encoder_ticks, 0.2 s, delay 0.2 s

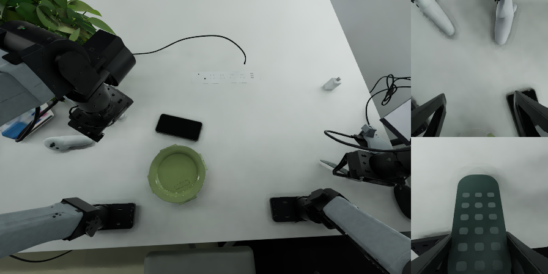R joints -46 68 46 -75 0 -33, 96 -412 101, -9 8 -99, -23 -97 -6, 55. L joints -27 88 74 -78 -20 -85, 253 247 163, 13 33 -94, 85 -52 -6, 79. Camera 69 3 552, 31 -3 -95, -4 -100 2
1521,2817,2570,1192,2054,1673,55,1743,3046,2886,1162,1816,1078,79

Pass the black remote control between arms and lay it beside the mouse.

1146,2888,2547,1203,1875,1285,14,1797,3038,2810,1200,1720,1000,68
